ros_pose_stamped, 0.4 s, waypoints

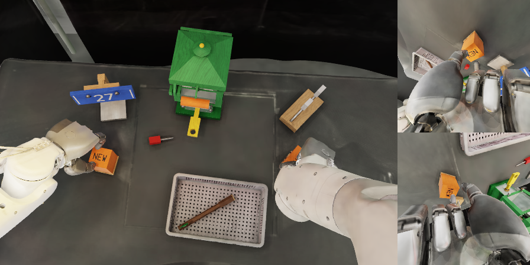R 434 -211 103, 2 13 -99, -52 85 10, 30, tips -49 -74 199, -46 -112 198, -25 -77 96, -5 -80 91, 13 -87 82. L 447 268 100, 0 0 -100, 98 -19 0, 31, tips -46 75 196, -45 115 196, -25 77 98, -4 79 93, 14 85 83. Camera 237 13 950, 30 0 -95, 1 -100 0
right_pose: {position: {x: 0.4341, y: -0.2107, z: 0.1033}, orientation: {x: -0.271, y: 0.960, z: 0.062, w: 0.027}}
right_gripper: {position: 0.0299}
right_thumb: {thumb_x: -0.0487, thumb_y: -0.0738, thumb_z: 0.1986}
right_index: {index_x: -0.0457, index_y: -0.1123, index_z: 0.1982}
right_middle: {middle_x: -0.0255, middle_y: -0.0774, middle_z: 0.0964}
right_ring: {ring_x: -0.0052, ring_y: -0.0804, ring_z: 0.0908}
right_little: {little_x: 0.0128, little_y: -0.0866, little_z: 0.0815}
left_pose: {position: {x: 0.4471, y: 0.2684, z: 0.0999}, orientation: {x: -0.772, y: -0.635, z: 0.001, w: 0.002}}
left_gripper: {position: 0.0313}
left_thumb: {thumb_x: -0.0459, thumb_y: 0.0748, thumb_z: 0.1960}
left_index: {index_x: -0.0446, index_y: 0.1146, index_z: 0.1959}
left_middle: {middle_x: -0.0253, middle_y: 0.0770, middle_z: 0.0979}
left_ring: {ring_x: -0.0040, ring_y: 0.0790, ring_z: 0.0931}
left_little: {little_x: 0.0143, little_y: 0.0848, little_z: 0.0825}

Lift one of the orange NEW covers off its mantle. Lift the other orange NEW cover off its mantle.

right_pose: {position: {x: 0.4441, y: -0.2364, z: 0.1028}, orientation: {x: -0.408, y: 0.913, z: -0.003, w: 0.002}}
right_gripper: {position: 0.0314}
right_thumb: {thumb_x: -0.0486, thumb_y: -0.0740, thumb_z: 0.1985}
right_index: {index_x: -0.0455, index_y: -0.1119, index_z: 0.1980}
left_pose: {position: {x: 0.4470, y: 0.2685, z: 0.1000}, orientation: {x: -0.772, y: -0.636, z: 0.001, w: 0.002}}
left_gripper: {position: 0.0331}
left_thumb: {thumb_x: -0.0458, thumb_y: 0.0752, thumb_z: 0.1959}
left_index: {index_x: -0.0444, index_y: 0.1140, index_z: 0.1957}
left_ring: {ring_x: -0.0041, ring_y: 0.0790, ring_z: 0.0931}
